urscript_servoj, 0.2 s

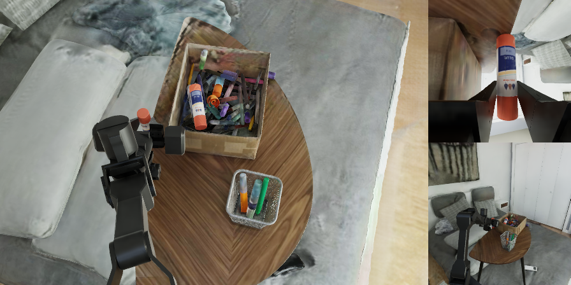R joints 28 121 74 16 17 -170, 525 217 72, 86 12 -50, -13 99 0, 23. Camera 152 0 811, 43 7 -90, 17 -98 0
servoj([0.4823, 2.1186, 1.2880, 0.2793, 0.2981, -2.9602])
rq_move(186)

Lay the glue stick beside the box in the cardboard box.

servoj([0.4811, 2.1157, 1.2900, 0.2741, 0.2989, -2.9605])
rq_move(209)
